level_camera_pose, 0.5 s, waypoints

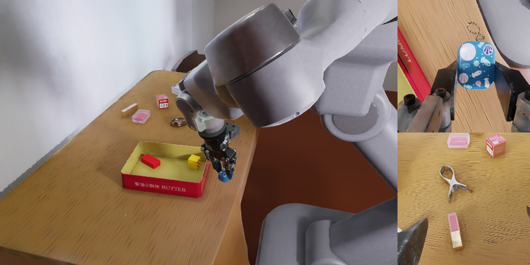R 173 433 1203, -80 60 -2, 1 4 100, 88. L 75 567 730, 23 94 26, 77 -1 -63, 31. Camera 643, 0 51 86, 100 0 0
R543608551420560498501504600088 L519642433523594526577499437031

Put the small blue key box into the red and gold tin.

L495647443521594526578500437016
